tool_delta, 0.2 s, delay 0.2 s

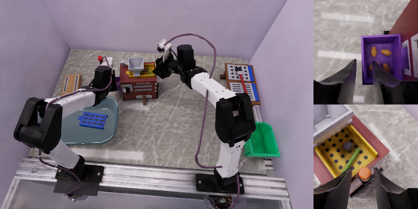R 4 663 580, -76 36 55, 58 0 81, 34. L -230 752 556, -3 55 84, 100 1 3, 22. Camera 849, 1 87 50, 100 -1 0

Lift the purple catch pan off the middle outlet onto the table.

R499500500500500500499 L502497515503500497499
